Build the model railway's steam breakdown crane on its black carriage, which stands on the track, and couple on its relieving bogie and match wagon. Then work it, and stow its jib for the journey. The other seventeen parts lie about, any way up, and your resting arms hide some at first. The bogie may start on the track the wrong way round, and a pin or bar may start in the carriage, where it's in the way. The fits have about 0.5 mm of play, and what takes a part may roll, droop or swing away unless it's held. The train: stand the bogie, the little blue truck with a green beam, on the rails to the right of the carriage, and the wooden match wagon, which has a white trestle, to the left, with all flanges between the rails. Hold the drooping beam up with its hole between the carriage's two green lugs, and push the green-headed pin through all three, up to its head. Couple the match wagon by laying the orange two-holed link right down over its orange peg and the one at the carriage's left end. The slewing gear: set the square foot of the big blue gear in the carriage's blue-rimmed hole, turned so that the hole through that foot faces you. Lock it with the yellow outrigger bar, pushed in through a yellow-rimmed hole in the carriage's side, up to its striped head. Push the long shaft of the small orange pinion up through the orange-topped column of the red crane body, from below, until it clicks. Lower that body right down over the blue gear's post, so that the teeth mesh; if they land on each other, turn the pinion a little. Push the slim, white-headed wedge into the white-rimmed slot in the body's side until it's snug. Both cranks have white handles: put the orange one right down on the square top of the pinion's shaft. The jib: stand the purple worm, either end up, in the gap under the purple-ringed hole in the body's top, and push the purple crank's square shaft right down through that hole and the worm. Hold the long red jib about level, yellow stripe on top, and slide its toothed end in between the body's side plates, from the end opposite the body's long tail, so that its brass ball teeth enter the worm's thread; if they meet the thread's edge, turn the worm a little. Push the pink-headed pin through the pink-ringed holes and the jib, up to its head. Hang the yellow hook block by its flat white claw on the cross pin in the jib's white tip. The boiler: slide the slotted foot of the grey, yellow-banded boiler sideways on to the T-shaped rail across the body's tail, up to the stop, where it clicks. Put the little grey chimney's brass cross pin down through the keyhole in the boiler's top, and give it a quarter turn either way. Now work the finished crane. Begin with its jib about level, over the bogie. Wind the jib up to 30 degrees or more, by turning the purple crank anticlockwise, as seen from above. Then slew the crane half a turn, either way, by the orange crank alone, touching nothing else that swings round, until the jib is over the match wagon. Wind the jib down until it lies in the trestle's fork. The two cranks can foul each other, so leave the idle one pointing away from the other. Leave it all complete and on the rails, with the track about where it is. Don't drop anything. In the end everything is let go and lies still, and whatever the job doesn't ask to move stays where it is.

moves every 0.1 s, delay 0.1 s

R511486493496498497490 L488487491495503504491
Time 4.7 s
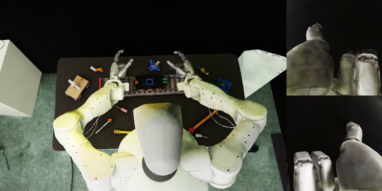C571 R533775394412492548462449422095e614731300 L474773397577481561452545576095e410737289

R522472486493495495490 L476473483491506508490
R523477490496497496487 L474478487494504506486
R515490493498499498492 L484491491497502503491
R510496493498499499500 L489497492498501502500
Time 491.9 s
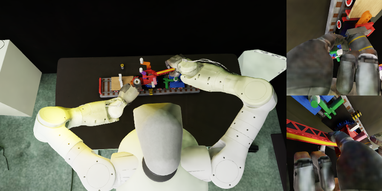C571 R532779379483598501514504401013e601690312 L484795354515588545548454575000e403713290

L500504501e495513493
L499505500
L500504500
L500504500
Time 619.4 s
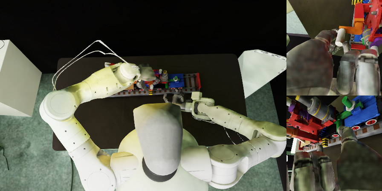C571 R534789353459527587591506541056e628732279 L505766352512598487575500566028e420685299

R498489511499497499500 L499490501
R497485516499496498500 L499480502
R497486514500497498500 L502483506499497499500
R497491509500498499500 L505490510498495498500
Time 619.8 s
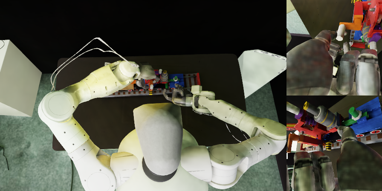C571 R533784358456529585589504545056e628731281 L505760353513598486574500567028e420683299

R498494508499498499500 L506493511498494498500
R498494508499498499500 L507493510498493498500
R498494508500498499500 L506494510498494498500
R498495507 L507497511498495498500
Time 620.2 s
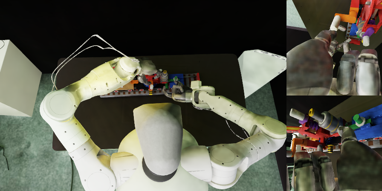C571 R532781361454530584588503547056e627730283 L507757358517597485568500573028e422684300

R498496506500498499500 L508500511499496499500
R498496505 L508501511499496499500
R498496506499499500500 L508500512499496499500
R499497506499498500500 L508500511499496499500
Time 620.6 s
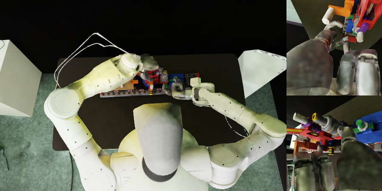C571 R531780364453531582587503549056e626730285 L510757363520597484564499577028e425685302

R499497505 L507500510499496499500
R498497504500499499500 L506501509499497499500
R498497504 L506501509499497499500
R499498504 L506500507499498499500
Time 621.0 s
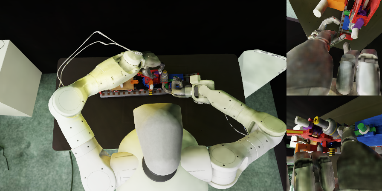C571 R531779365452532582586502550056e625730286 L512757367522596484560499580028e428686304

R499499504500498499500 L505501506499497499500
R498499504 L504503505498497499500
R498499504500498500500 L503504505499497499500
R498500503 L503503504499497499500
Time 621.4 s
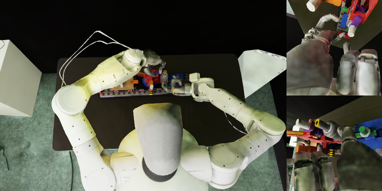C571 R530779367450532580585502553056e624730288 L514758369524596483557500582028e430688306

R498499503499499499500 L503502505499497499500
R499499503 L503502504
R499500503 L502502503499498499500
R499500502500499500500 L502502503
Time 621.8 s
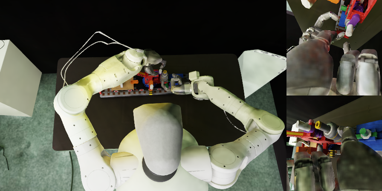C571 R530778368450533580585501553056e623731289 L515759371526595483554500584028e431689307

R499500502 L502502503500498499500
R499499502500499499500 L503501503
R498499502 L502501503499498499500
R499500502500499500500 L502501503
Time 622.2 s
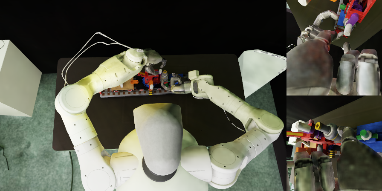C571 R529778369449534579584500554056e623731290 L516760372528595483552500585028e431690307

R499500502 L502502503499498500500
R499500502500499500500 L502502502
R499500502 L502502503500498500500
R499499502500499499500 L502501503
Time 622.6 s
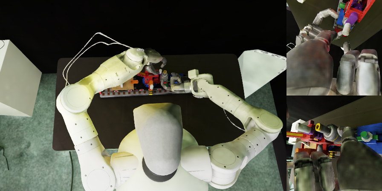C571 R529778370448534578583501555056e622731291 L516761373528594483550501586028e432691308

R498499502 L502501503499498499500
R499500502 L502501502
hold
hold
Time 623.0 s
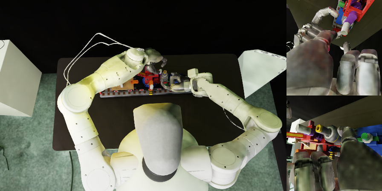C571 R529778371448534578583500556056e622731291 L517761374529594483549501587028e433691308

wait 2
R499501501
R498502502499499500500
R498502502
R499502502
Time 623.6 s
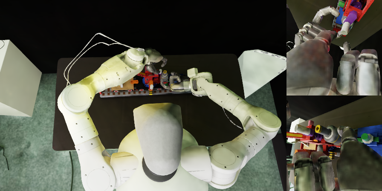C571 R528779371447535577583500556056e621731292 L517761374529594483549501587028e433691308

R499503502
R499502501
R499502501
R499502502
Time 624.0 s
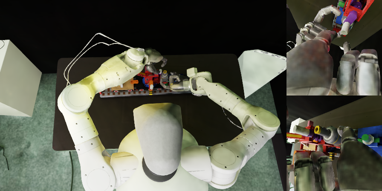C571 R528780372447535577583500556056e620732293 L517761374529594483549501587028e433691308

R498502502
R498503502e498496505
R498503502e498495505
R499500502
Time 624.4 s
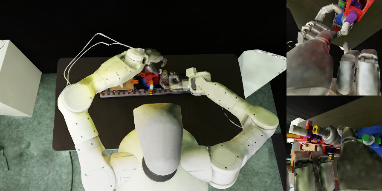C571 R527781373447535577582500557056e619732294 L517761374529594483549501587028e433691308

R499501501
R499502502
R499502503
R499503503
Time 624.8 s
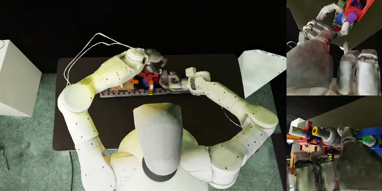C571 R526782373447535577582500557056e619731295 L517761374529594483549501587028e433691308

R499503502
R499502501
R499502501
R499502502
